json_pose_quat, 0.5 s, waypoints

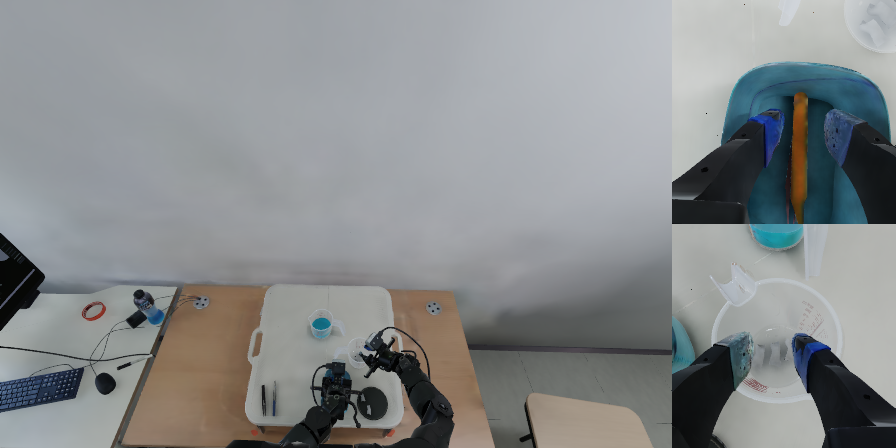R 399 -112 100, 51 63 -59, 78 -62 0, 24. L 313 -22 55, 64 -4 -76, -7 -100 -1, 27. Camera -88 14 1238, 70 -1 -72, 1 -100 3
{"right": {"position": [0.399, -0.112, 0.100], "rotation": [0.196, -0.802, -0.388, -0.410], "gripper": 0.024}, "left": {"position": [0.313, -0.022, 0.055], "rotation": [0.009, 0.938, -0.035, 0.344], "gripper": 0.027}}

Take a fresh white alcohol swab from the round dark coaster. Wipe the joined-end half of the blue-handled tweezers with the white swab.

{"right": {"position": [0.348, -0.129, 0.110], "rotation": [0.162, -0.846, -0.319, -0.395]}, "left": {"position": [0.314, -0.003, 0.100], "rotation": [0.011, 0.942, -0.031, 0.334], "gripper": 0.028}}
